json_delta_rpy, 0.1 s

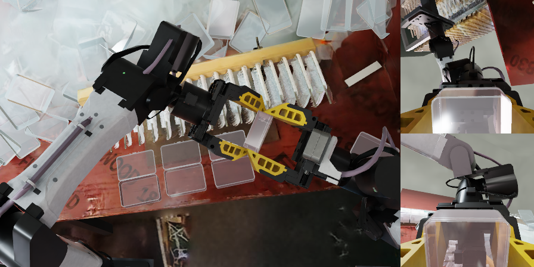R 214 -18 298, 31 90 29, 89 -39 26, 58. L 232 0 263, -28 -87 -41, 88 -41 26, 58. Camera -4 -4 933, 32 12 -94, 4 -99 -12

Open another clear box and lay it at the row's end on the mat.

{"right": {"grip": 0.51}, "left": {"grip": 0.48}}
